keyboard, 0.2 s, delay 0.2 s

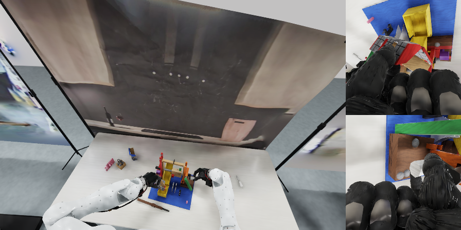R 169 1168 509, -89 42 -18, -20 -72 -66, 16, tips -1 -126 182, -7 -161 180, -4 -125 121, 9 -127 111, 20 -126 101. L -76 1060 414, 71 64 -28, 10 30 95, 0, tips 12 134 178, 3 155 177, 1 125 124, 13 124 111, 23 124 101. Camera 1274, 1 71 71, 100 -1 0

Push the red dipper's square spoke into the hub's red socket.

R> x16 L> d18 r1 w1 k1 l5 x1
